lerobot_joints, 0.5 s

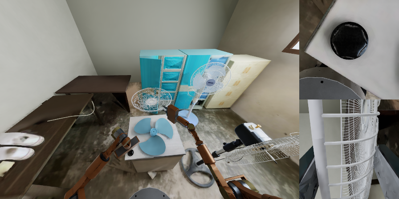R joints 129 -94 -81 -74 68 29 21, 770 -140 869, 80 58 -14, -10 -9 -99, 30. L joints 53 110 -61 -99 -161 -117 102, 451 161 746, 20 15 -97, 62 -79 1, 84. Base. Camera 207 -1 1459, 76 0 -65, 0 -100 0
{"right_j1.pos": 128.6, "right_j2.pos": -93.8, "right_j3.pos": -81.3, "right_j4.pos": -74.3, "right_j5.pos": 68.4, "right_j6.pos": 29.1, "right_j7.pos": 21.1, "right_grip.pos": 36, "left_j1.pos": 53.4, "left_j2.pos": 110.2, "left_j3.pos": -61.3, "left_j4.pos": -99.2, "left_j5.pos": -161.5, "left_j6.pos": -116.9, "left_j7.pos": 101.7, "left_grip.pos": 100, "forward.pos": 0.0, "left.pos": 0.0, "turn_left.pos": 0.0}

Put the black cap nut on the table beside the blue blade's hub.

{"right_j1.pos": 128.6, "right_j2.pos": -93.8, "right_j3.pos": -81.3, "right_j4.pos": -74.3, "right_j5.pos": 68.4, "right_j6.pos": 29.1, "right_j7.pos": 21.1, "right_grip.pos": 24, "left_j1.pos": 56.7, "left_j2.pos": 110.6, "left_j3.pos": -61.9, "left_j4.pos": -93.6, "left_j5.pos": -159.8, "left_j6.pos": -109.0, "left_j7.pos": 101.5, "left_grip.pos": 88, "forward.pos": 0.0, "left.pos": 0.0, "turn_left.pos": 0.0}
